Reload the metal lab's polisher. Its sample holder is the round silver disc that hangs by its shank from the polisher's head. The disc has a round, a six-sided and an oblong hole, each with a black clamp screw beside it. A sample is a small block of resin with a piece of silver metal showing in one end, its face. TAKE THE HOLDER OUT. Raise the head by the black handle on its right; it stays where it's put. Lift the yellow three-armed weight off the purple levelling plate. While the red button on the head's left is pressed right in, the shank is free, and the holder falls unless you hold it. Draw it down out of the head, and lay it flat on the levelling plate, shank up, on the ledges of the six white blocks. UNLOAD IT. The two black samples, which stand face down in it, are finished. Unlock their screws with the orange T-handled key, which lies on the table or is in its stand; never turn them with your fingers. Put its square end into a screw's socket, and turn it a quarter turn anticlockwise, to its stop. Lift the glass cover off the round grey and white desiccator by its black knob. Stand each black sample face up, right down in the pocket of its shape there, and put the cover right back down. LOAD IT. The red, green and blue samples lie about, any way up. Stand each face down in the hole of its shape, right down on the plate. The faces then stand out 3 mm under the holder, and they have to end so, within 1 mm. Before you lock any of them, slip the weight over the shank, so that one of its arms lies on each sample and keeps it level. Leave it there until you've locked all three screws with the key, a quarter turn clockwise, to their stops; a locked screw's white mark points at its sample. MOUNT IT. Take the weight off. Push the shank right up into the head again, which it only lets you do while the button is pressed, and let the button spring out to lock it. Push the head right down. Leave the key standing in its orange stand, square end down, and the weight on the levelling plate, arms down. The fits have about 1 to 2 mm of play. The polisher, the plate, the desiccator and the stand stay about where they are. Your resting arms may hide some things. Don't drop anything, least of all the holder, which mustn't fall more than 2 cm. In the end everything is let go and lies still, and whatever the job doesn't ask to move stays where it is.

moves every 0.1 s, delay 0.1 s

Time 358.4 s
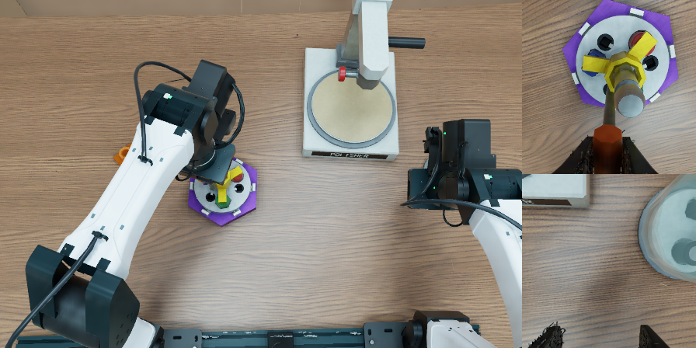C571 R576697305500594533600500499042 L478686309503600506596499471014

L497500493504500498490
L498495494504500498490
L498495495
L499495496
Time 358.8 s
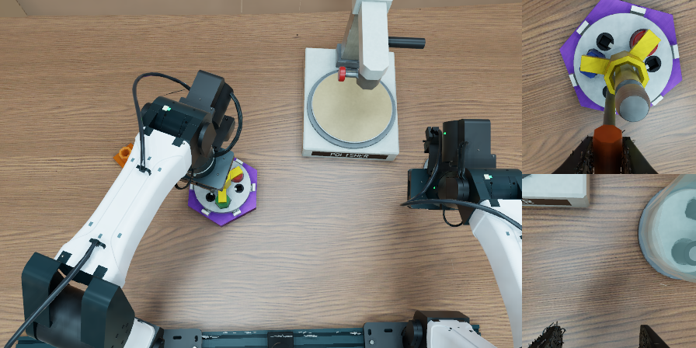C571 R576697305500594533600500499042 L478687307504600509596499471014

L499495497
L499495497
L499495497
L499495497
L499495497
L499495497
L499495497
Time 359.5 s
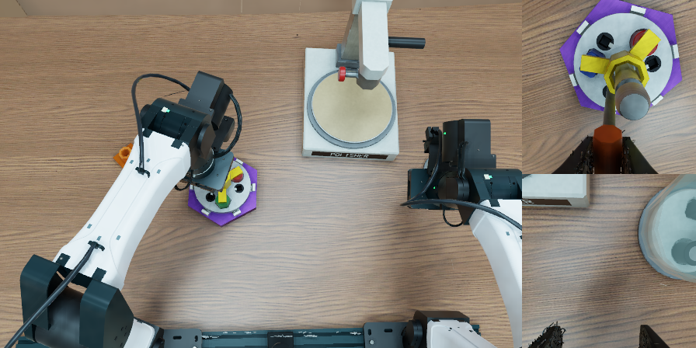C571 R576697305500594533600500499042 L477687307504600509596499471014

L500495499
L500496499
L500497500
L500497500
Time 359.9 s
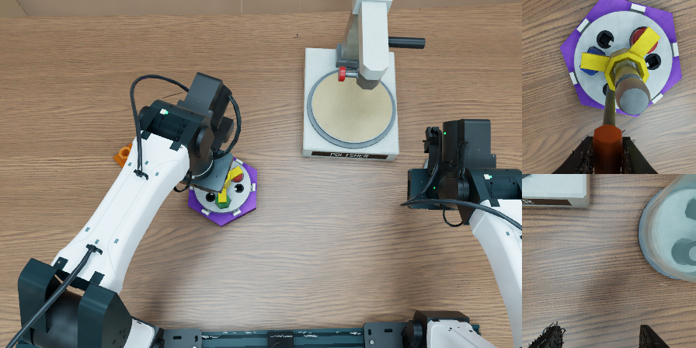C571 R576697305500594533600500499042 L477687307504599509596499471014

L500496500
L500496500
L500496500
L500496500
L500496500
L501496500
L501497501
L501498501
L501499501
